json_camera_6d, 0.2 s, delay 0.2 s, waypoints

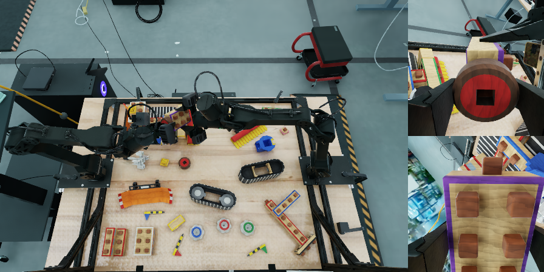R -90 -65 888, -81 -8 58, 19 90 39, 63. L -129 -41 854, 57 -42 71, 80 9 -59, 51. Camera 1016, 0 -43 -90
{"right": {"position": [-0.090, -0.065, 0.888], "rotation": [0.558, -0.424, 0.713, 0.191, 0.902, 0.387], "gripper": 0.063}, "left": {"position": [-0.129, -0.041, 0.854], "rotation": [-0.184, -0.901, -0.393, 0.803, 0.093, -0.589], "gripper": 0.051}}

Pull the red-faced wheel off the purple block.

{"right": {"position": [-0.083, -0.072, 0.898], "rotation": [0.580, -0.418, 0.700, 0.180, 0.903, 0.390], "gripper": 0.022}, "left": {"position": [-0.134, -0.039, 0.849], "rotation": [-0.185, -0.898, -0.399, 0.803, 0.096, -0.588], "gripper": 0.011}}
